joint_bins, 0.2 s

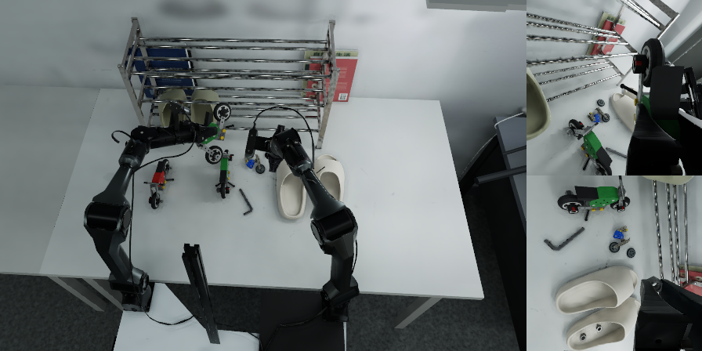R joints 27 102 -98 -1 61 -56, 407 -93 227, 48 17 -86, 88 -15 46, 16. L joints -4 97 -81 -73 53 56, 433 96 290, 47 -80 -36, -63 -60 50, 23. Camera -349 -123 1351, 51 4 -86, 6 -100 -1

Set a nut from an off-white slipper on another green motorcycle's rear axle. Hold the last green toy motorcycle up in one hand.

129 129 119 134 124 99 0 128 128 128 129 128 127 0
